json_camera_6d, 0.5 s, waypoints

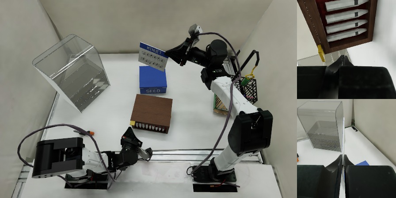R 83 -200 703, -91 -39 12, 39 -76 51, 3. L -91 159 837, 34 -61 71, -14 72 68, 0. Camera 882, -1 -50 -87
{"right": {"position": [0.083, -0.200, 0.703], "rotation": [0.104, -0.516, -0.850, 0.392, -0.764, 0.512], "gripper": 0.003}, "left": {"position": [-0.091, 0.159, 0.837], "rotation": [0.931, 0.329, -0.158, -0.137, 0.717, 0.684], "gripper": 0.000}}

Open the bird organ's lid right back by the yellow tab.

{"right": {"position": [0.083, -0.200, 0.703], "rotation": [0.103, -0.516, -0.850, 0.391, -0.765, 0.512], "gripper": 0.000}, "left": {"position": [-0.081, 0.131, 0.810], "rotation": [0.921, 0.357, -0.157, -0.159, 0.712, 0.684], "gripper": 0.000}}
